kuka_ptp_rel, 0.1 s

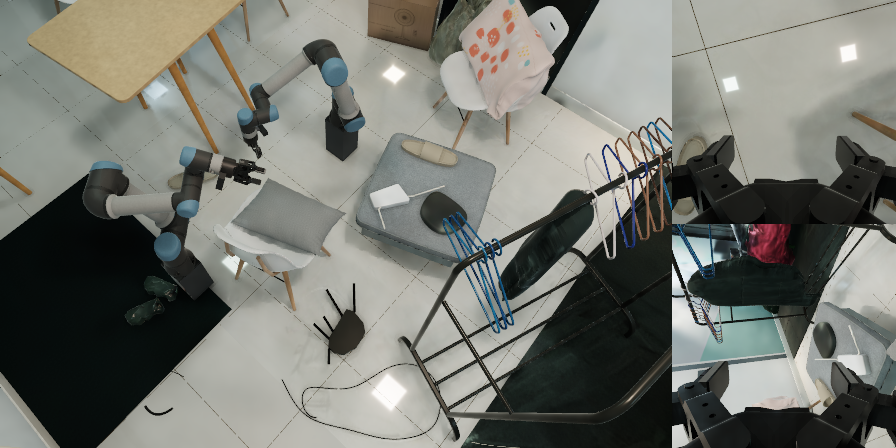R joints -140 -114 103 -150 -95 92, 291 -207 940, 77 54 -33, -27 -19 -94, 85. L joints -298 -75 106 239 -90 -195, -134 57 427, 0 0 -100, 97 -23 0, 85. Camera 1166 -756 2529, -30 33 -90, 75 67 0

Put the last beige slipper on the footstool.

R: GRIP(84.8)
L: PTP_REL {A1 -1.67, A2 4.06, A3 -2.29, A4 -1.65, A5 0.05, A6 0.40}
L: GRIP(85.0)
